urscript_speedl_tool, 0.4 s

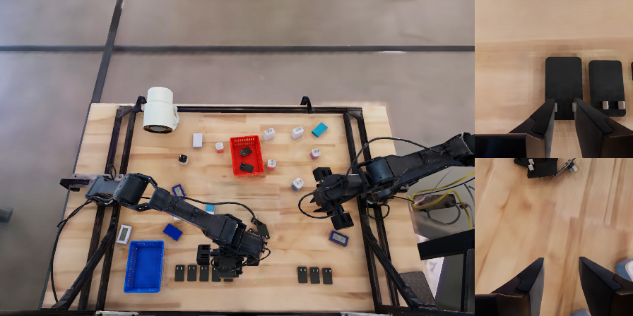R 249 907 242, -50 86 -13, -25 0 97, 26. L -23 1009 72, -1 91 -41, -100 -1 0, 15. Camera 1041, 1 91 41, 100 -1 0

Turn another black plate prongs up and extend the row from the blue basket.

speedl(in_tool([0.000, 0.000, 0.000, 0.00, 0.00, 0.00]), a=5) # right
rq_move(171) # right
speedl(in_tool([-0.012, 0.000, 0.019, 0.00, 0.01, -0.04]), a=5) # left
rq_move(169) # left
